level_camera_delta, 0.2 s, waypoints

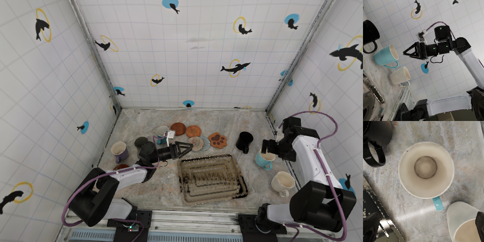R 443 692 382, 8 97 23, 94 0 -35, 95. L 30 614 374, 97 -9 21, 0 -92 -40, 95. Camera 864, -1 75 66, 100 1 0

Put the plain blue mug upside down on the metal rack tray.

R505524515501500500501 L500500500500500500501
